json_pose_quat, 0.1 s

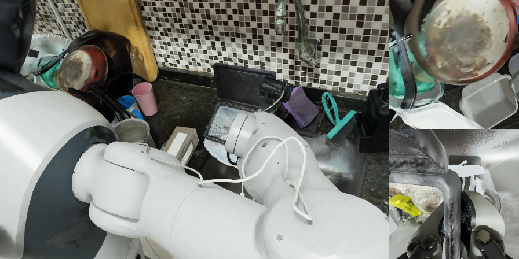R 370 -321 147, 74 16 -65, 2 -97 -22, 8. L 354 440 341, 73 -30 -61, -41 -91 -4, 121. Camera -171 -520 731, 57 46 -68, 45 -87 -21
{"right": {"position": [0.370, -0.321, 0.147], "rotation": [0.106, -0.907, 0.036, -0.406], "gripper": 0.008}, "left": {"position": [0.354, 0.440, 0.341], "rotation": [0.076, 0.875, -0.194, 0.436], "gripper": 0.121}}

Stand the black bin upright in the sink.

{"right": {"position": [0.365, -0.324, 0.112], "rotation": [0.092, -0.906, 0.071, -0.407], "gripper": 0.000}}
